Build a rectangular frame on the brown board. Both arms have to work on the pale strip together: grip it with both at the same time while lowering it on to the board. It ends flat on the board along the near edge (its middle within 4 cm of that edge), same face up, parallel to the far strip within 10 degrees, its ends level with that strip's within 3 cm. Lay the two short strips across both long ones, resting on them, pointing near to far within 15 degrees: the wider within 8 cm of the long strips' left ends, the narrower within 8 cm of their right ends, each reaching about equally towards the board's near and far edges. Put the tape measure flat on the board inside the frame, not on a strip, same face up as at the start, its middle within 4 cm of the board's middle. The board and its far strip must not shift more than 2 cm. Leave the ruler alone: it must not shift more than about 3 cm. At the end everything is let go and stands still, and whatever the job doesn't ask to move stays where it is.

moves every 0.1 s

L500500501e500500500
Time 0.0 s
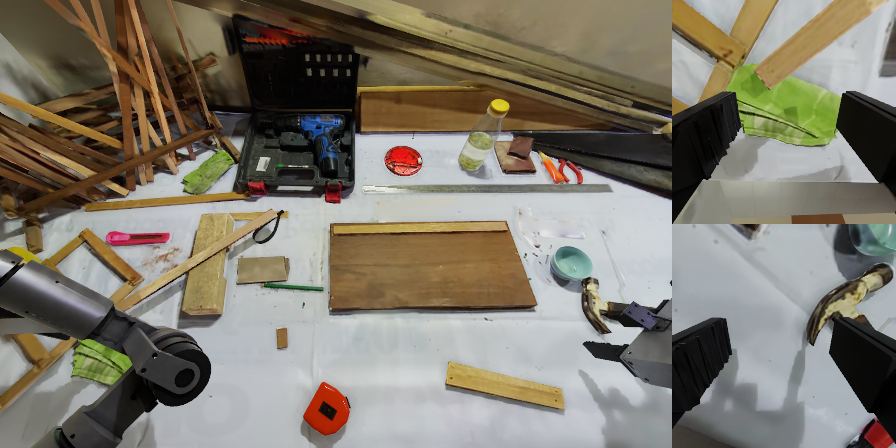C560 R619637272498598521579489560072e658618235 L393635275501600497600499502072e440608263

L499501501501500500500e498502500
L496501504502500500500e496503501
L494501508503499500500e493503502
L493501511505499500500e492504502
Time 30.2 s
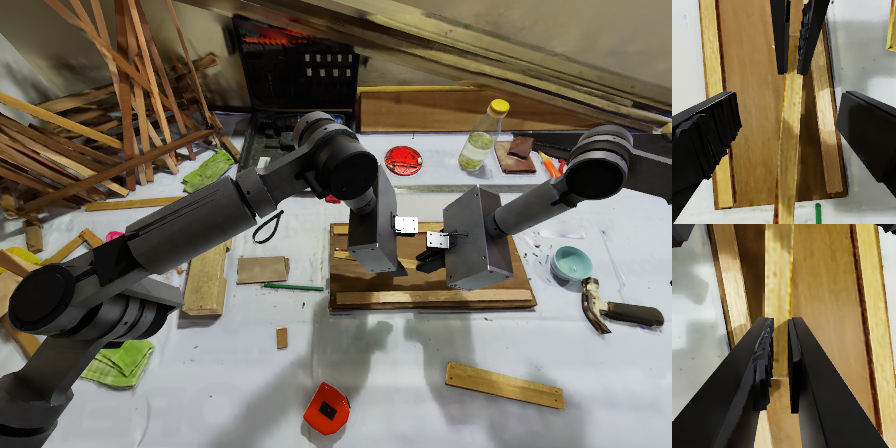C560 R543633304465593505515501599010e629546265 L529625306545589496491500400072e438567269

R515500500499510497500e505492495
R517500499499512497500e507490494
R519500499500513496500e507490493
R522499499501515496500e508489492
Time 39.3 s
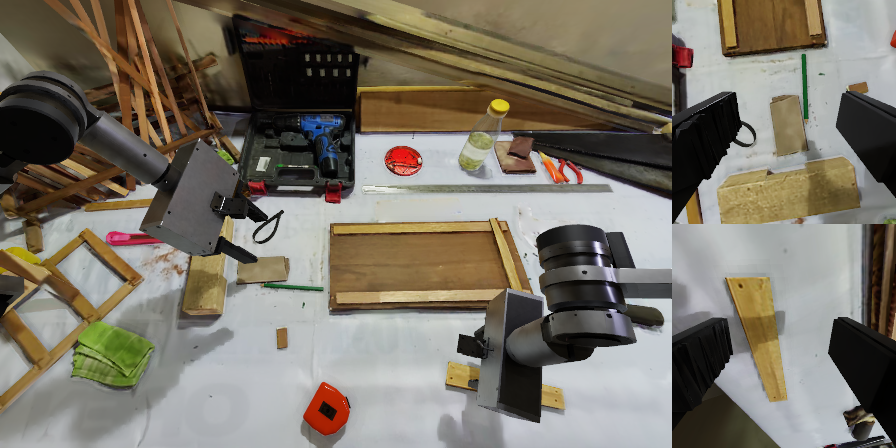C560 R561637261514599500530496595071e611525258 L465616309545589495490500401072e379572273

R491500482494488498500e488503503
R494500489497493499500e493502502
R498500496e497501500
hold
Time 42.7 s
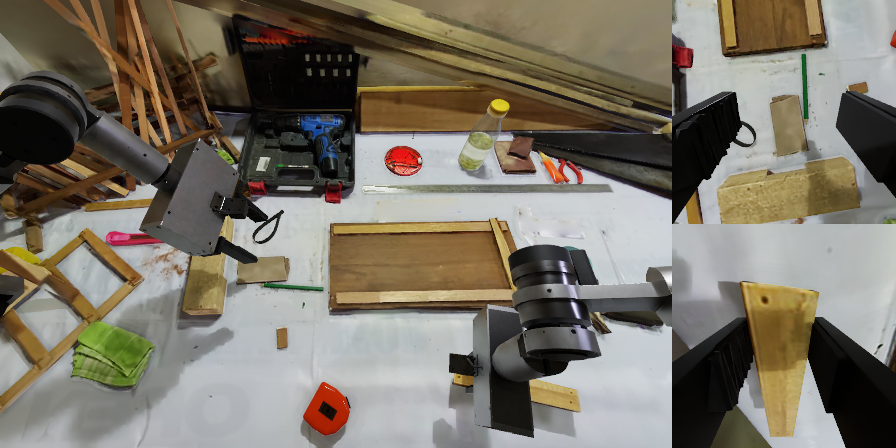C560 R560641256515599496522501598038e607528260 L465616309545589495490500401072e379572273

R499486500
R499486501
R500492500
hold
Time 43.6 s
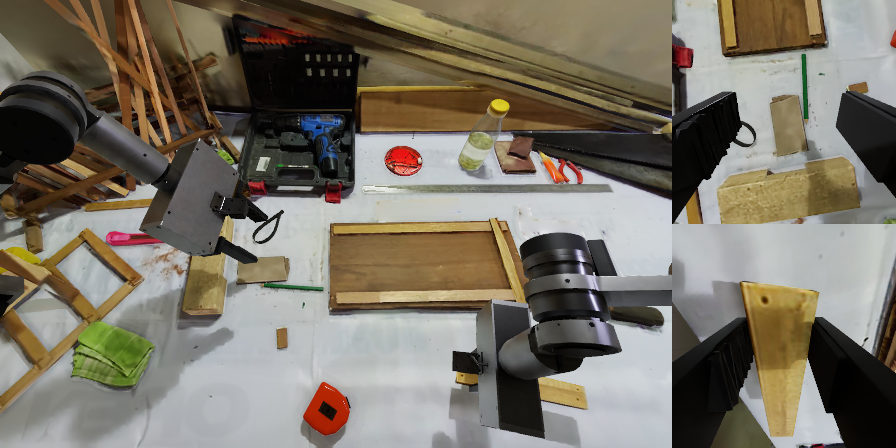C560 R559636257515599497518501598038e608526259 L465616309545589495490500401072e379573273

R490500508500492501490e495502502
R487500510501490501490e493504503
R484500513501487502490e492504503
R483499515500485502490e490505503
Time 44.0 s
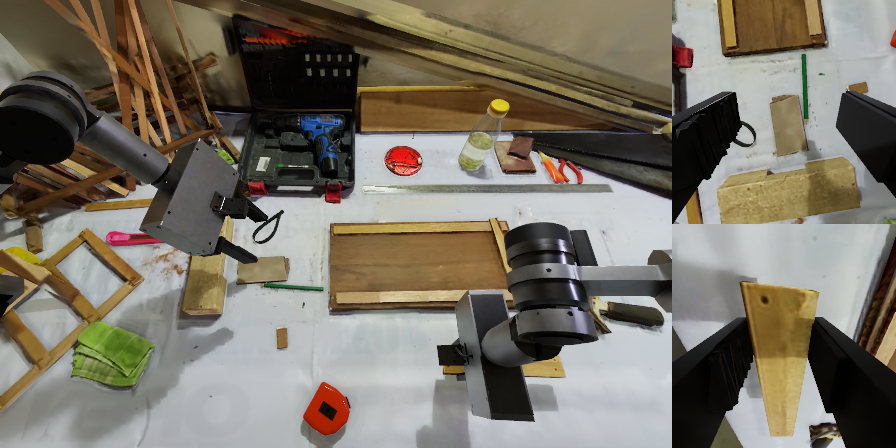C560 R553636262513599500501500600038e605528260 L465616309545589495490500401072e379573273

R481499515501484501490e489506504
R478499517501482501490e487507504
R477500517501480502490e487507504
R476500518501480501490e487508504
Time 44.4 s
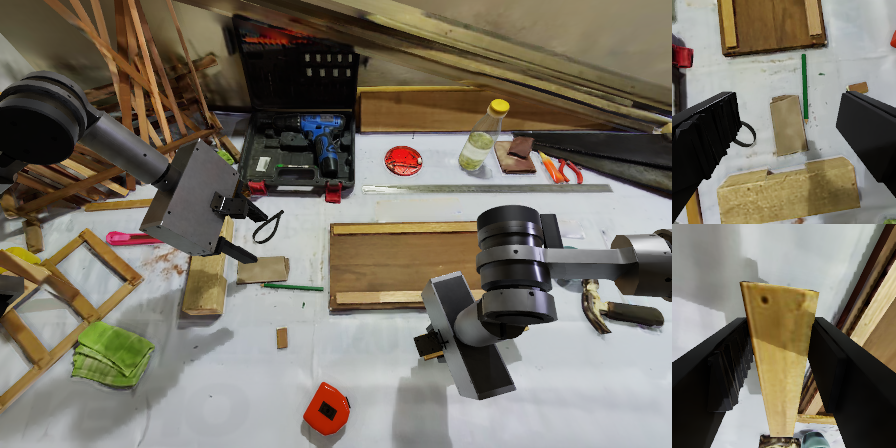C560 R544636270510599505472498596038e600530261 L465616309545589495490500401072e379573273

R475499518501479501490e485509504
R474499518501478501490e485509503
R475499517501478500490e484510503
R475499516501478500490e484510503
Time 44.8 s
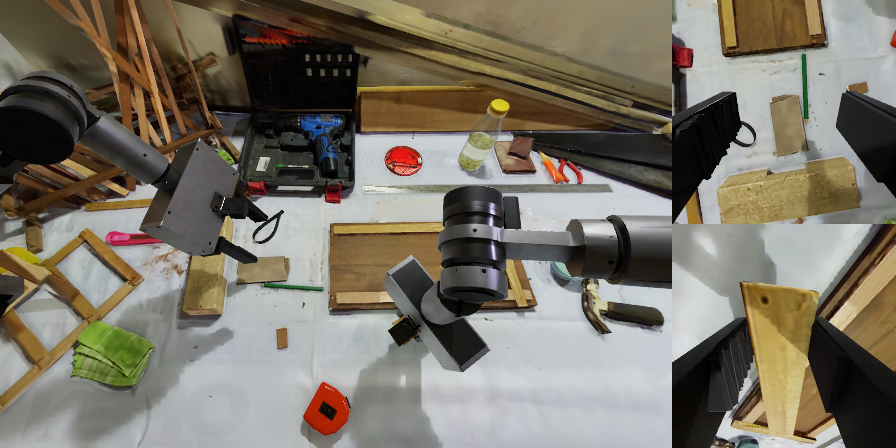C560 R533635278507599510441496581038e593534263 L465616309545589495490500401072e379573273

R474499517501478500490e484511503
R475500516501478500490e484511503
R476500514501478500490e485511502
R477500514501479499490e485512502
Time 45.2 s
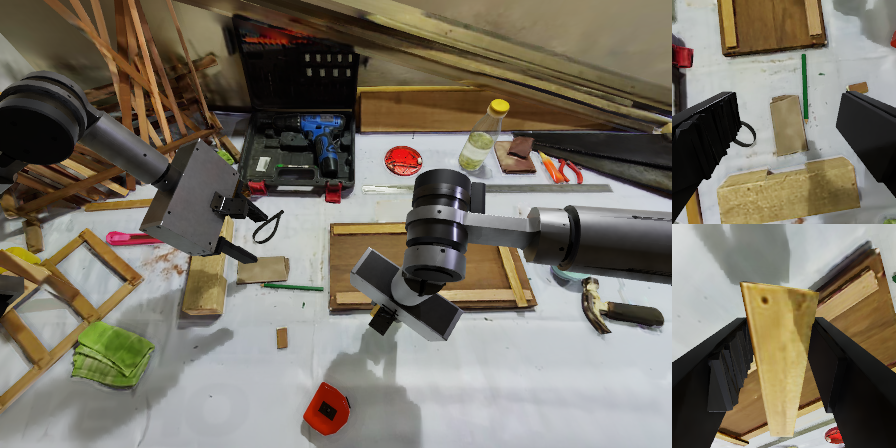C560 R523634285503599513418495557038e587539264 L465616309545589495490500401072e379573273

R479501513500480499490e484512501
R480502511500480499490e485511501
R482501510501481498490e486511500
R483502509501483498490e487511500
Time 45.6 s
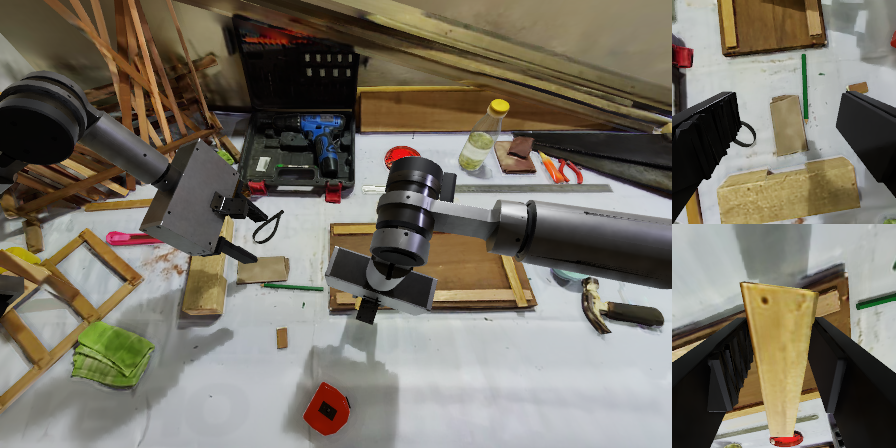C560 R515635290501599515405497530038e581544264 L465616309545589495490500401072e379573273

R484502508500484499490e489510500
R487502507500485499490e490509500
R489502506500487499490e491508500
R491502505500489499490e492507499
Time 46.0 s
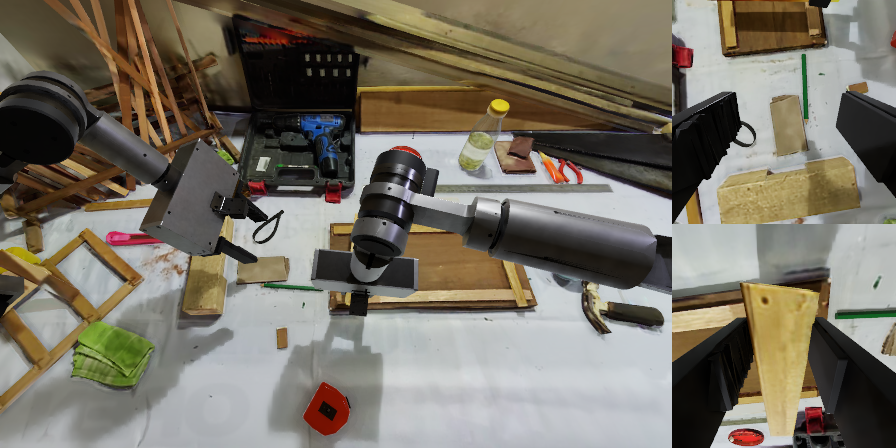C560 R509635293500599515400498508038e577547264 L465616309545589495490500401072e379573273

R492502504500491499490e493506499
R494502502500493499490e494505499
R496502502500495499490e496504500
R498501501e498502500
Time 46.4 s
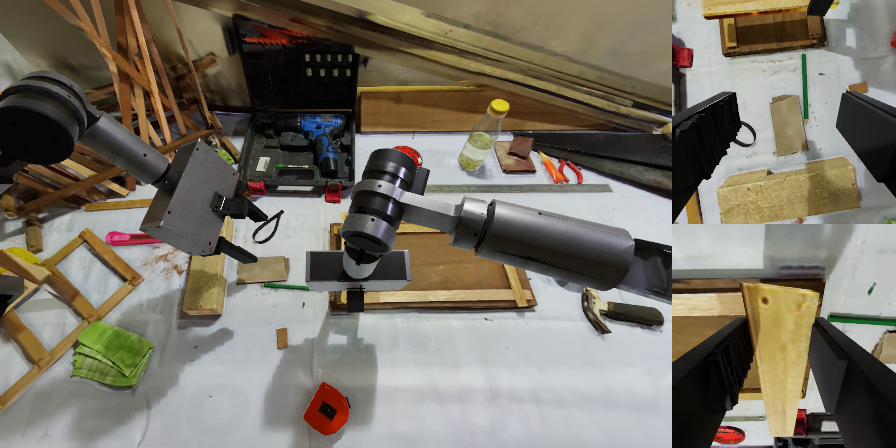C560 R507636294500599515400500499038e575549264 L465616309545589495490500401072e379573273

Re499501500
hold
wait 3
R500506501500499500507
R500512501
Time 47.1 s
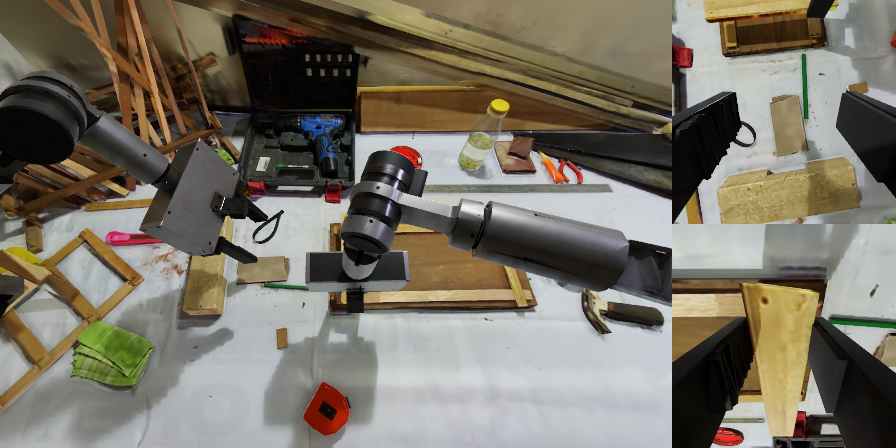C560 R507638294500599515400500498039e575550264 L465616309545589495490500401072e379573273

R500515501
R500514501
R500512500
R500509500
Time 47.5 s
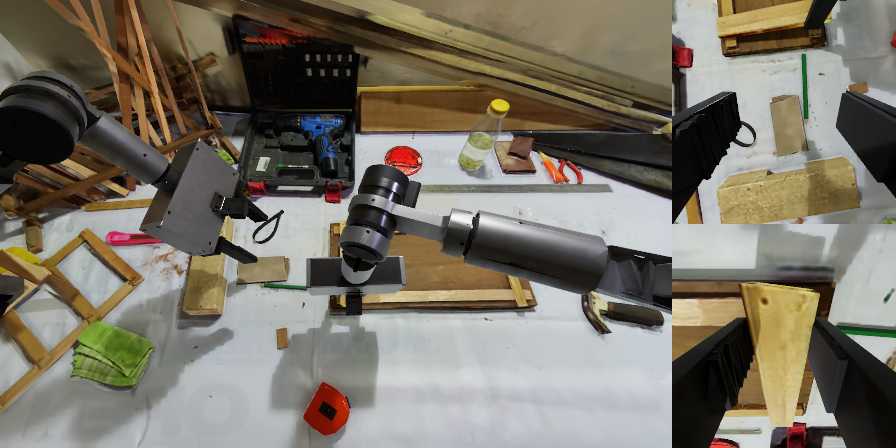C560 R507643294500599515400500497039e574553265 L465616309545589495490500401072e379573273

R501509500
R501506500
R500504500
R500502500500501500514
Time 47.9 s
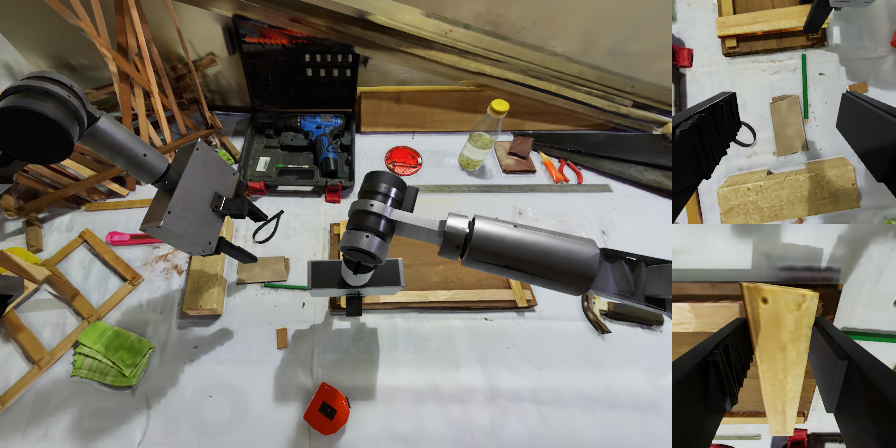C560 R507645294500599515400500497043e574554265 L465616309545589495490500401072e379573273

R500501500500500500512
hold
hold
hold
hold
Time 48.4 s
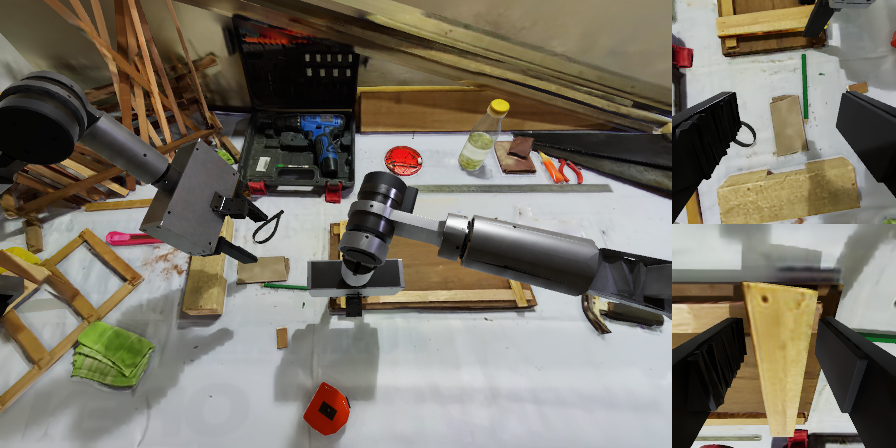C560 R507645294500599515400500498051e574554265 L465616309545589495490500401072e379573273

R500494500500500500521
R500488500500500500521
R500486499500500500505
R499485500
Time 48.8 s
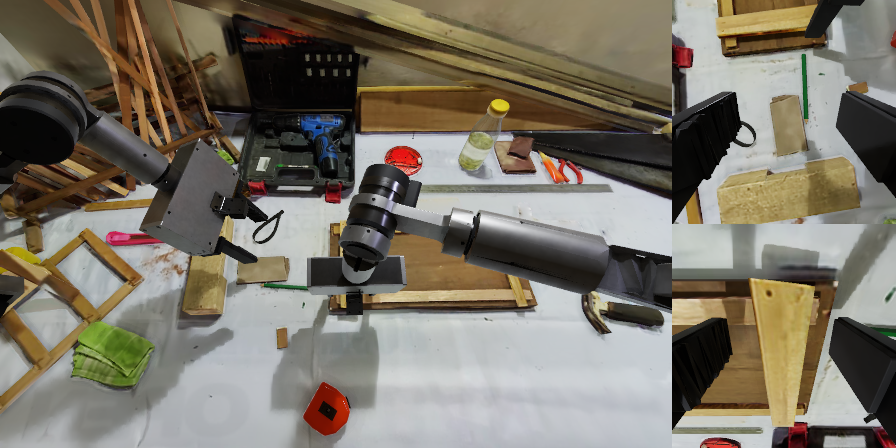C560 R507642294500599515400500498072e574552265 L465616309545589495490500401072e379573273

R499486500
R500486500
R500488501
R499494501
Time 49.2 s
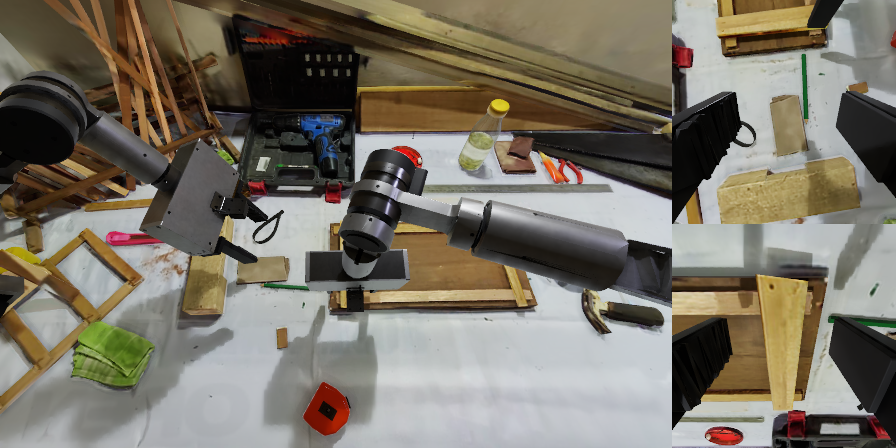C560 R507637295500599515400500498072e574550264 L465616309545589495490500401072e379573273

hold
hold
hold
R498500496499501501500e500499500
R493499487498503502500e499496498
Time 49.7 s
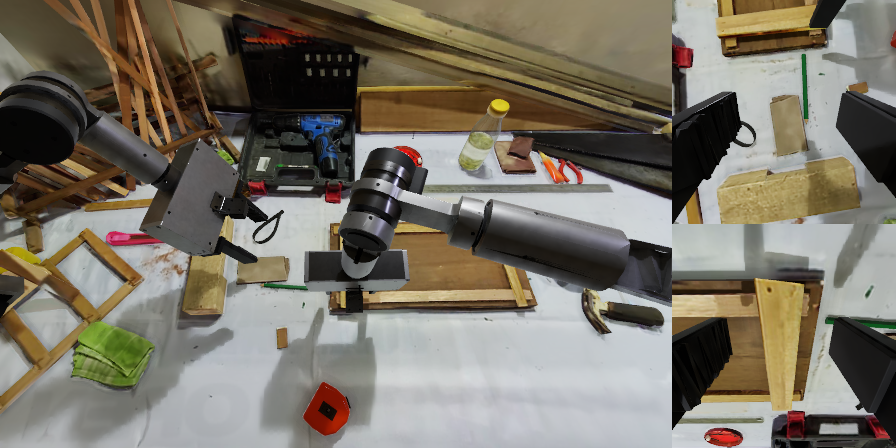C560 R506636293499599514400499499072e574549264 L465616309545589495490500401072e379573273

R487499475497506504500e497493496
R483499463495509505500e496490494
R484500455493511505500e494488493
R485500448491513504500e493486491
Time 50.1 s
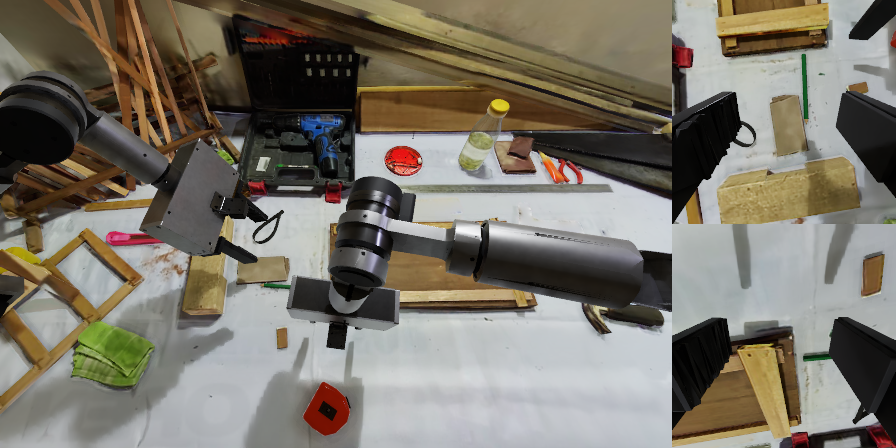C560 R499636276493600505401492515072e573545261 L465616309545589495490500401072e379573273

R488501445490515503500e492486490
R492501445490516501500e493486490
R497501448490517499500e493487490
R500502453491516499500e494487490
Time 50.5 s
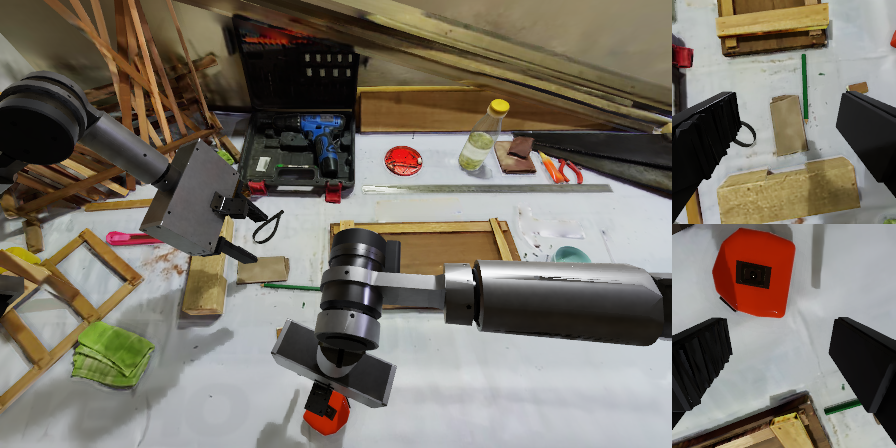C560 R496636253491599492409495540072e570539257 L465616309545589495490500401072e379573273

R502502461492514498500e496488491
R503501472494511498500e497492493
R502501484497506499500e499495496
R501500494e500498499
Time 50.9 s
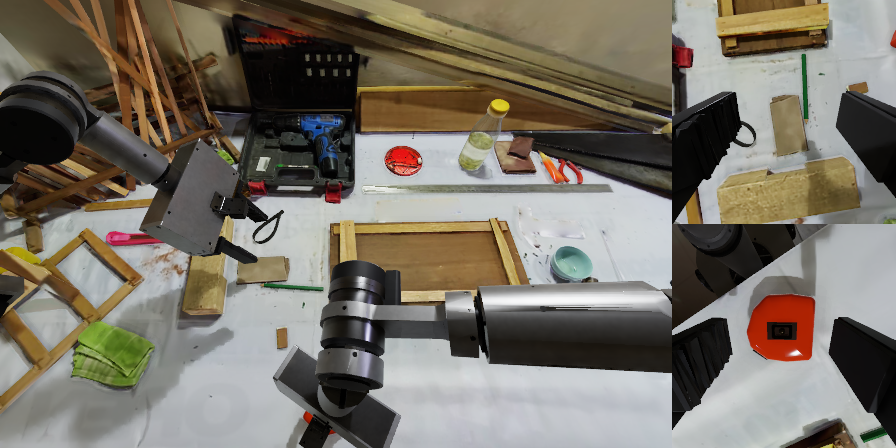C560 R497637243492599486414500552072e568536255 L465616309545589495490500401072e379573273

R500500499
hold
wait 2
R500506500e498503501
R500518500e496509503
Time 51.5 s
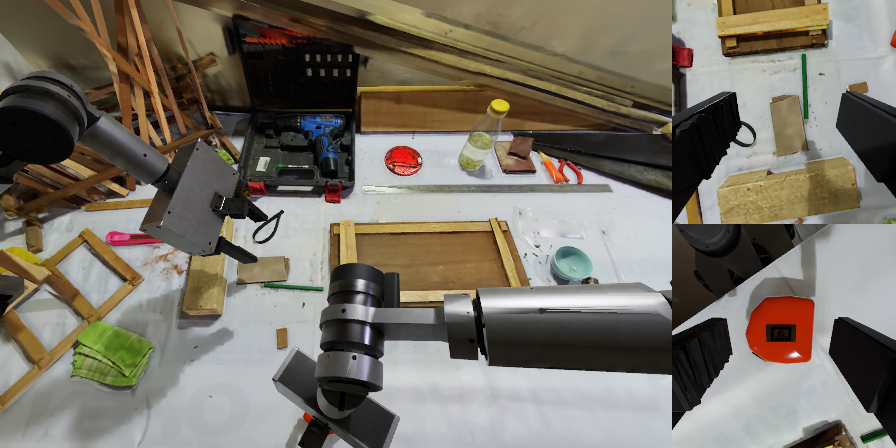C560 R496638243491599486415500552072e568537255 L465616309545589495490500401072e379573273

R500521499e495511503
R501511499e497506502
R500502499
hold
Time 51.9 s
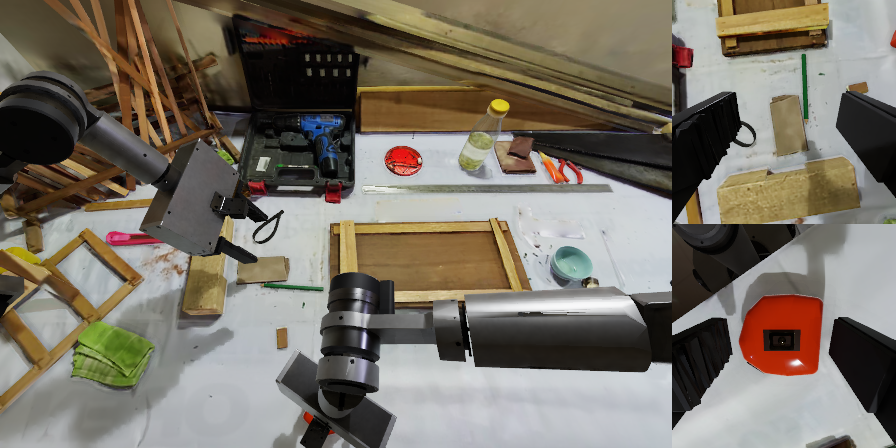C560 R496643242492599486415500552072e567539256 L465616309545589495490500401072e379573273

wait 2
R501502500
R501504500
R501504500
R501505500
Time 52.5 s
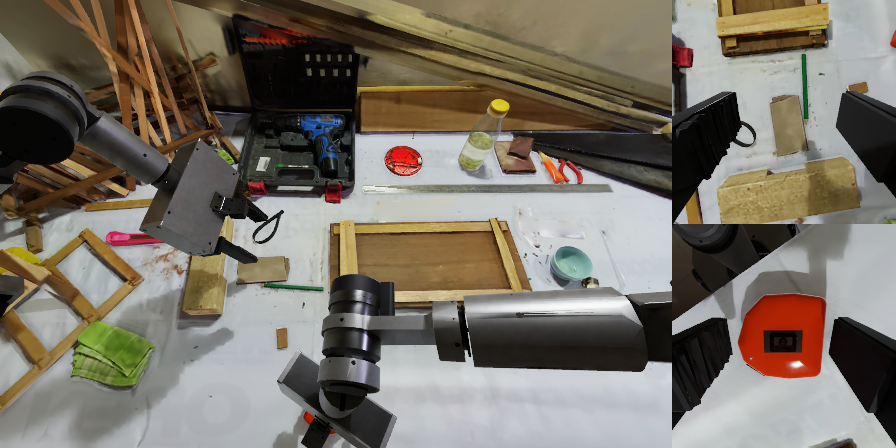C560 R496644242492599486415500552072e567540256 L465616309545589495490500401072e379573273

R500505500
R500505500
R500505500
R500505500
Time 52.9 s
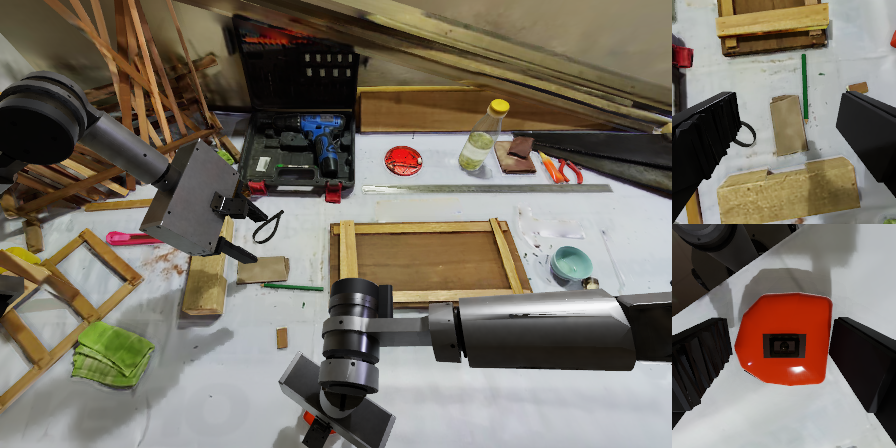C560 R497646242492599486414500552072e567541256 L465616309545589495490500401072e379573273

R500506500
R500508500
R500505500500500500494
R501501500500500500494
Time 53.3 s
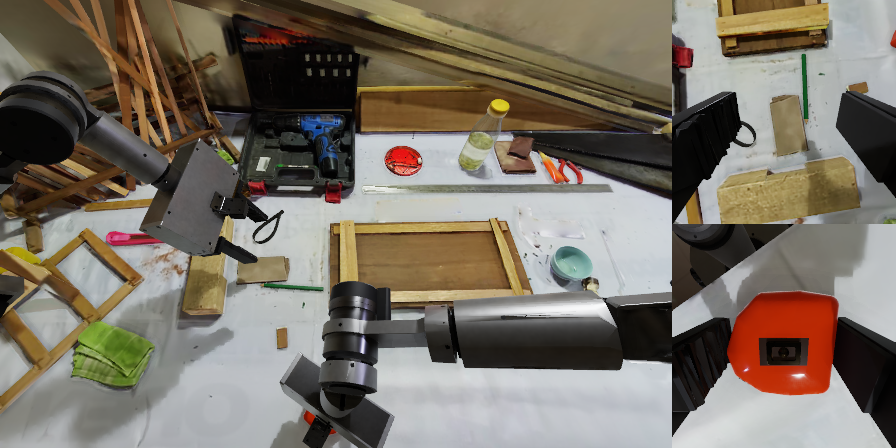C560 R497648242492599486414500552068e566542257 L465616309545589495490500401072e379573273

R500500500500500500487
R500500500500500500494
R500500500500500500487
R500500500500500500494
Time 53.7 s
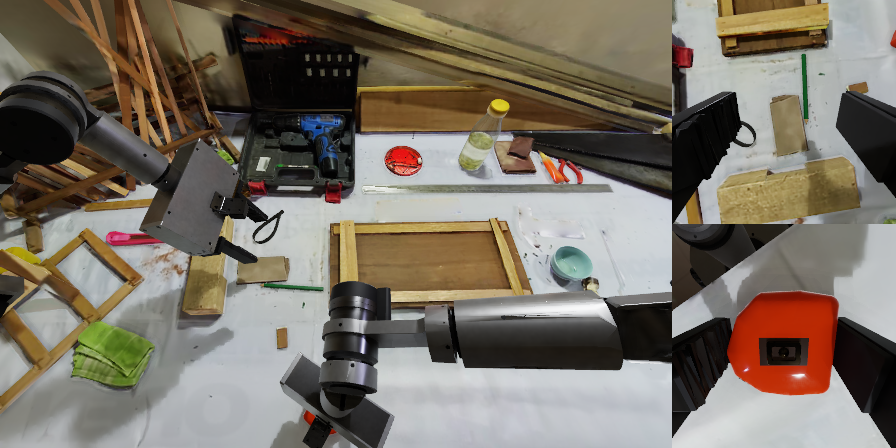C560 R497648242492599486414500552067e566542257 L465616309545589495490500401072e379573273

R500500500500500500494
R500494500500500500494
R500488500500500500504
R500486500
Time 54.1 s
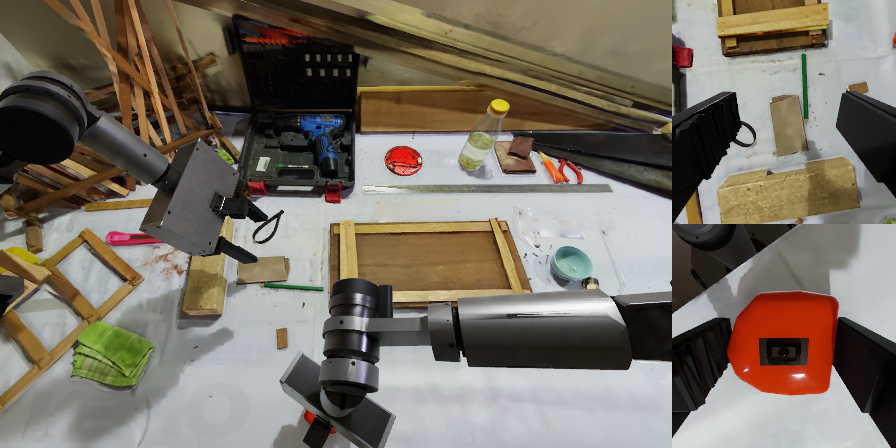C560 R497646242492599486415500552067e567541257 L465616309545589495490500401072e379573273

R499485500e504497501
R499486500e504498501
R499487500
R500487500
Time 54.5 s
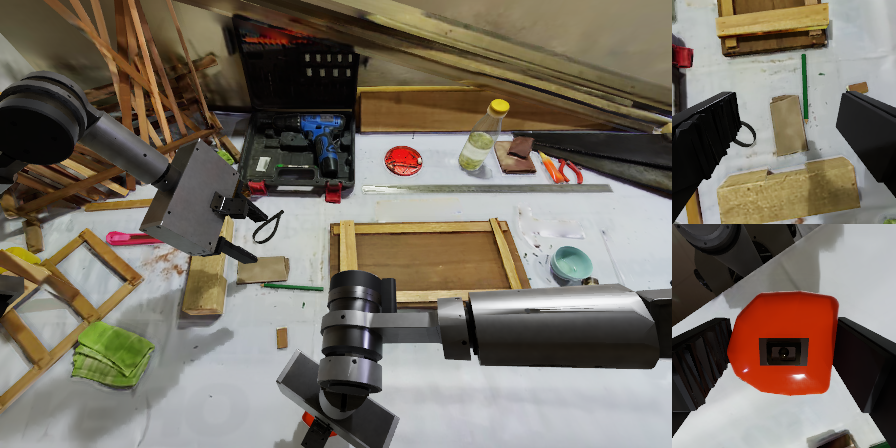C560 R497640242492599486415500552067e568539256 L465616309545589495490500401072e379573273

R500486500
R500485500
R500486500
R499492500
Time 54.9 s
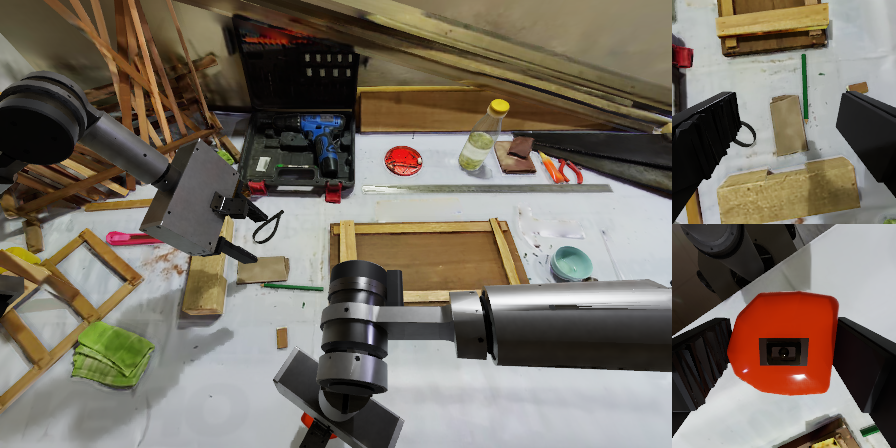C560 R497635242492599486415500552067e570536256 L465616309545589495490500401072e379573273

hold
hold
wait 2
R504499518500503500500e507501504
R520496563500512500500e526503515
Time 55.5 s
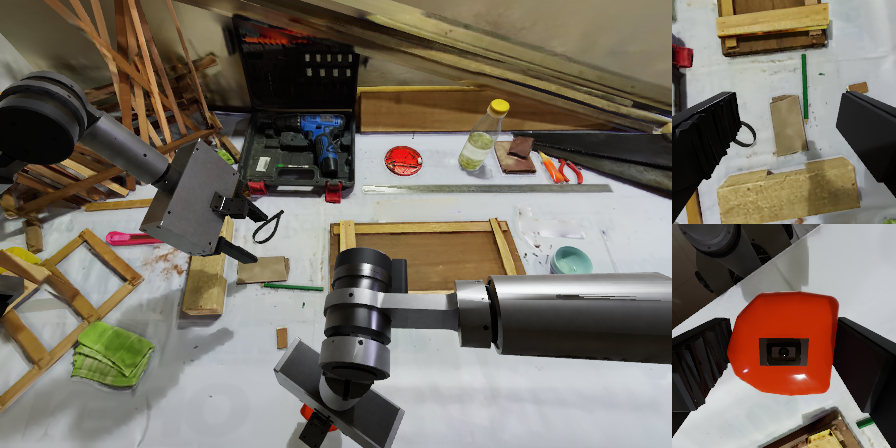C560 R498633249491599486417500556067e573536257 L465616309545589495490500401072e379573273

R547495613500522501500e549505525
R580499638499529501500e565508527
R606503632500530500500e568510522
R608505603500525499500e560510514
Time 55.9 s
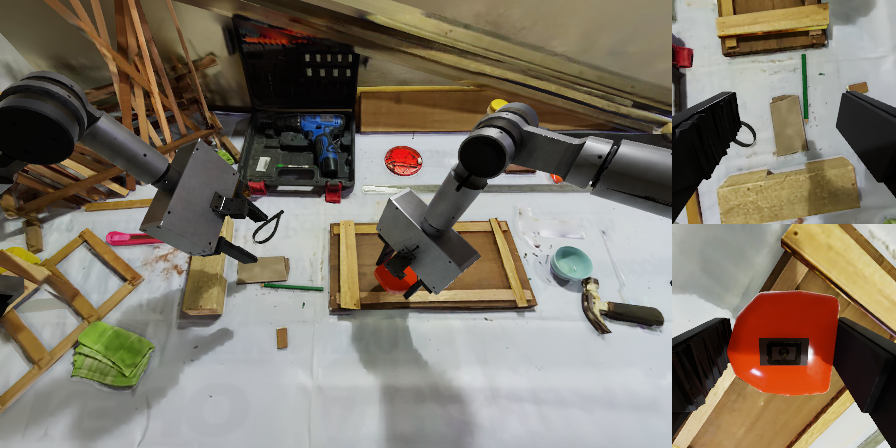C560 R534633302486599491444499583067e596539266 L465616309545589495490500401072e379573273

R577504560500516499500e538507507
R532502521500507499500e515503502
R505500503
hold
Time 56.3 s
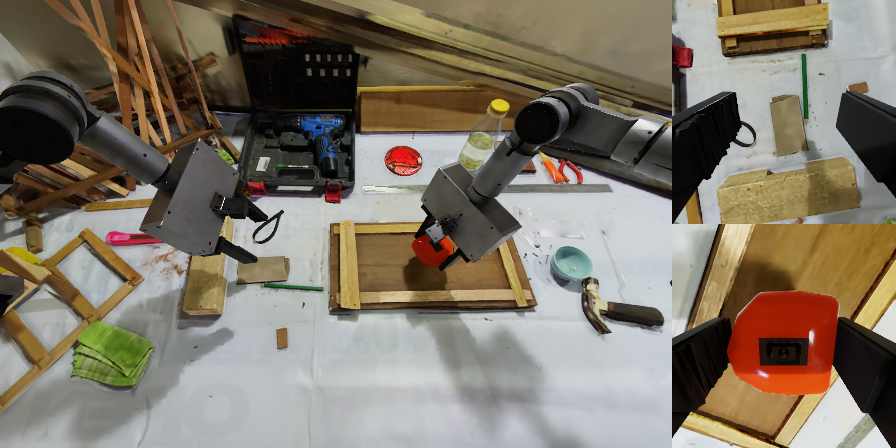C560 R548634312486599492452500588067e605541267 L465616309545589495490500401072e379573273

hold
hold
R501506500500500500507
R500512500
R500514499
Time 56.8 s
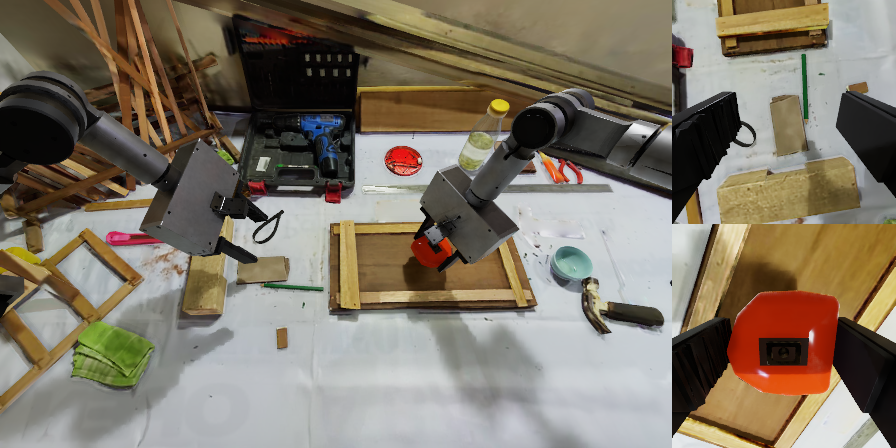C560 R548636312486599492452500588068e605542268 L465616309545589495490500401072e379573273

R500514499
R500514499
R500514499
R501508499
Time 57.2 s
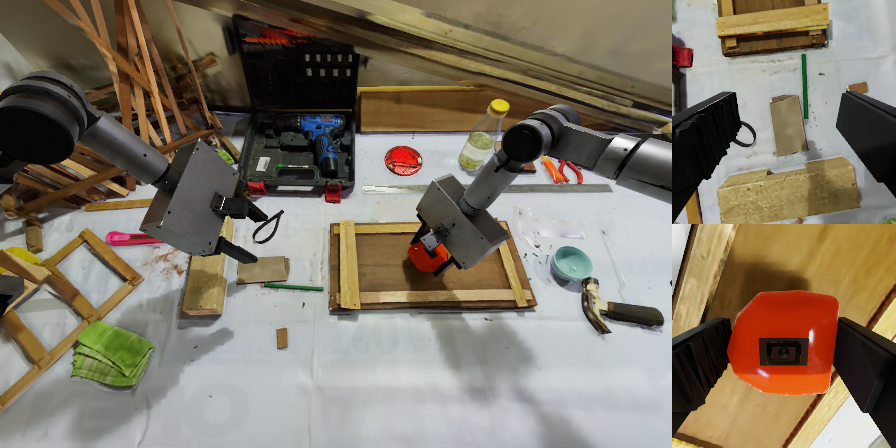C560 R548642311486599492452500588068e605544269 L465616309545589495490500401072e379573273

R501505500
R500506500
R500506500
R500504500
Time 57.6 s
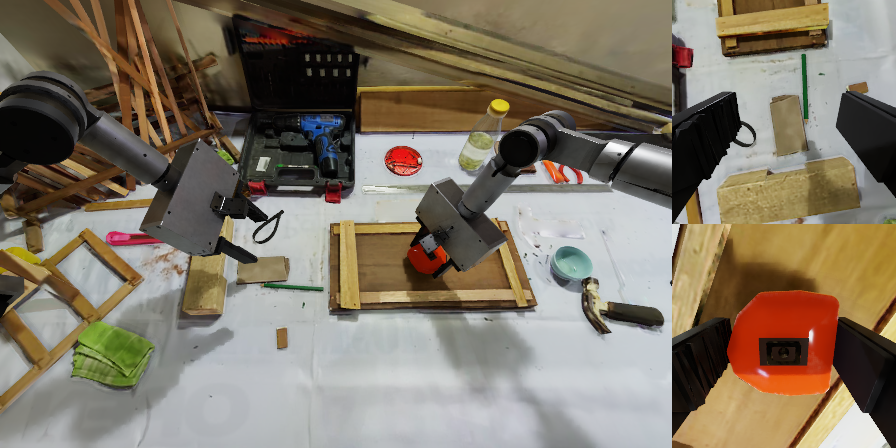C560 R548644311486599492452500588068e604545269 L465616309545589495490500401072e379573273

R500502500500500500514
R500501500500500500505
hold
hold
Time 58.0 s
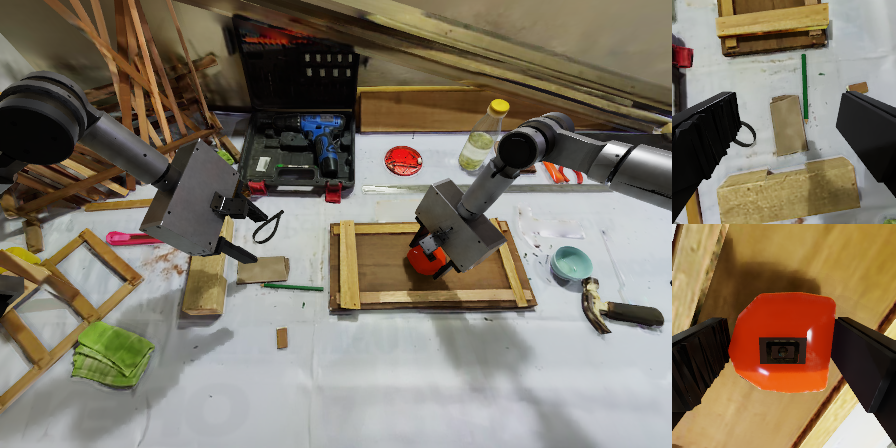C560 R548644311486599492452500588071e604545269 L465616309545589495490500401072e379573273

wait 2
R500494500
R500488500
R500486500
R500486500
R500485501
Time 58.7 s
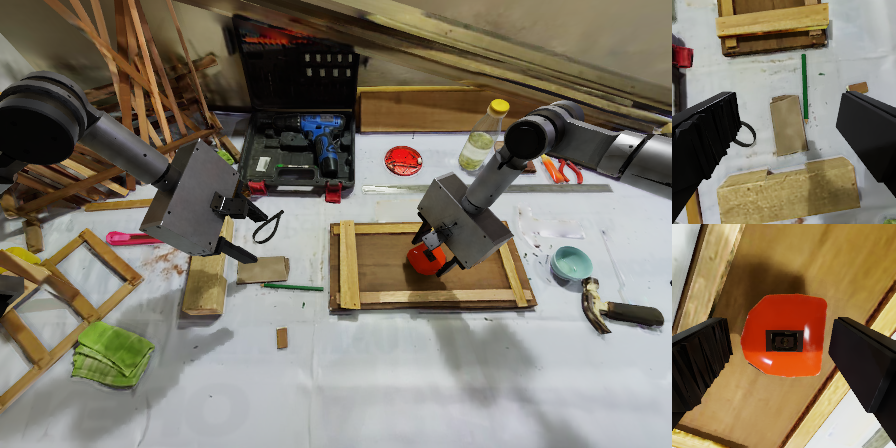C560 R548639311487599492452500588071e605543268 L465616309545589495490500401072e379573273

R499485501
R500491500
R500497500
hold
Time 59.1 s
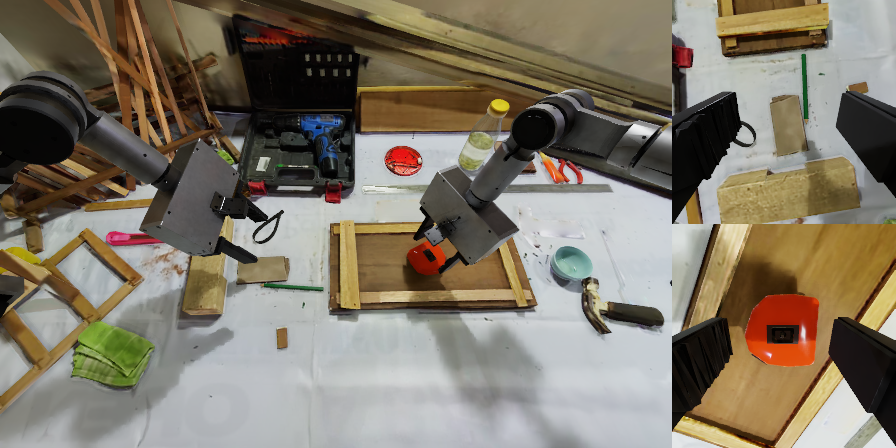C560 R548636311486599492452500588071e605541267 L465616309545589495490500401072e379573273

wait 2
R502495496e504495498
R507483486e513483492
R513470475e524471484
R517465468e530467479
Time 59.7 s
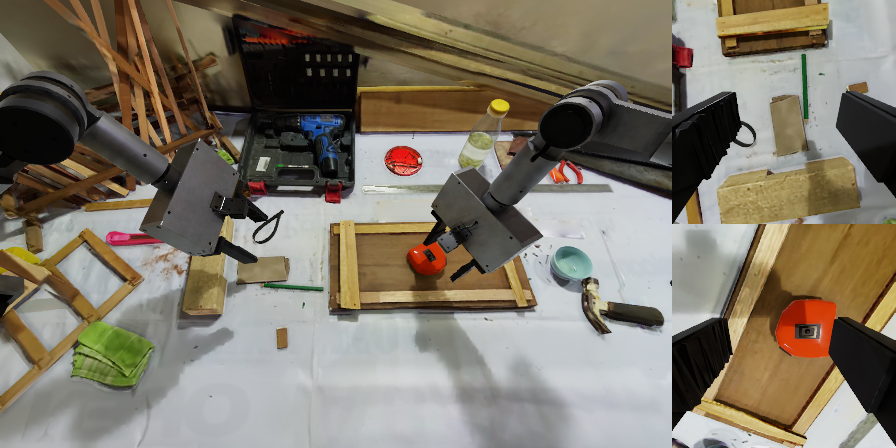C560 R552627303486599492452501588071e611534263 L465616309545589495490500401072e379573273

R516469468e529471479
R511480477e520482485
R504493490e508493494
R501499499
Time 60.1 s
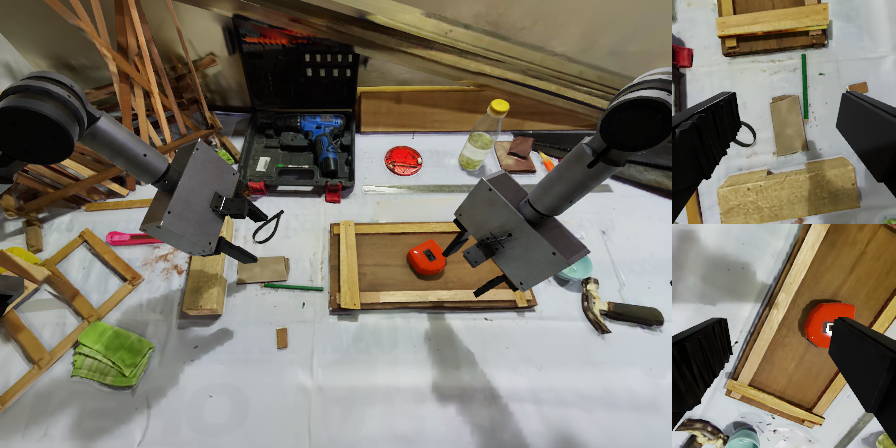C560 R555620295486599492452500588071e618526258 L465616309545589495490500401072e379573273

hold
hold
hold
hold
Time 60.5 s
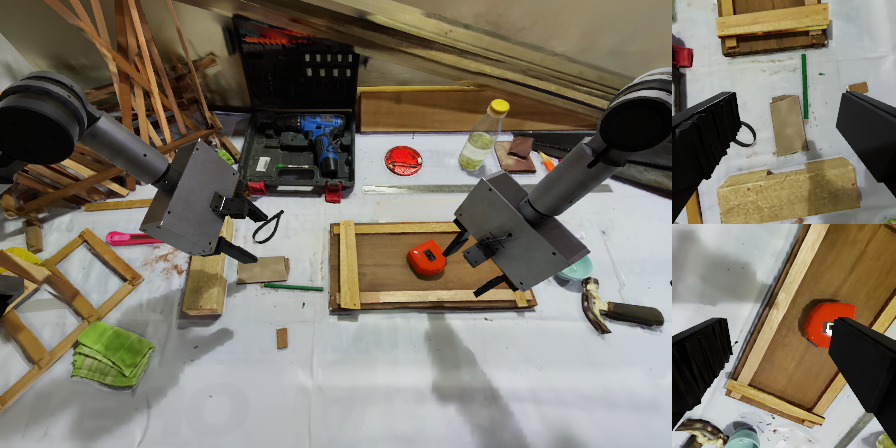C560 R556620295486599492452500588071e618526258 L465616309545589495490500401072e379573273

hold
hold
hold
hold
